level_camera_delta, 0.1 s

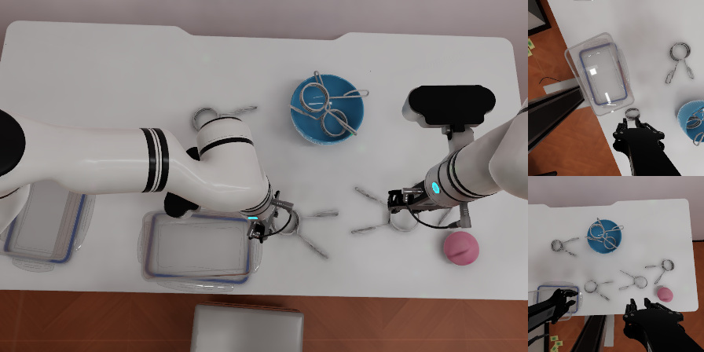R 242 647 120, 0 100 0, 100 0 0, 26. L 31 739 109, 18 98 -5, 32 -1 95, 26. Camera 846, 3 97 25, 100 -3 0

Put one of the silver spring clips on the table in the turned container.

R500500500500500500499 L509513495499501498501
